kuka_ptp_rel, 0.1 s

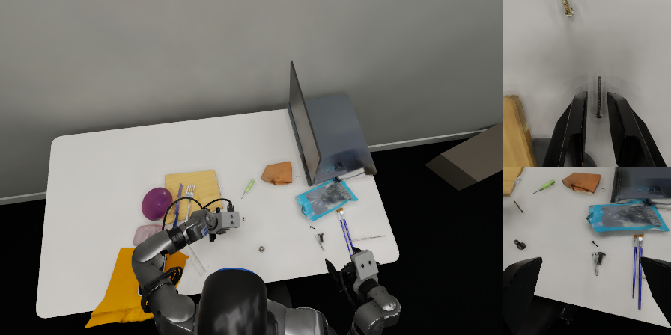R joints 14 -36 -68 -50 15 77 84, 162 -265 194, 72 35 -60, 40 -92 -6, 82. L joints -63 51 -66 -8 -25 55 -40, 259 73 14, 3 -32 -95, -99 -13 2, 17. Camera 77 -13 1020, 38 0 -93, 3 -100 1

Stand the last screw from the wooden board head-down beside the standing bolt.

L: PTP_REL {A1 -4.97, A2 -6.66, A3 -5.45, A4 4.47, A5 1.11, A6 6.76, A7 -2.06}
L: GRIP(16.8)
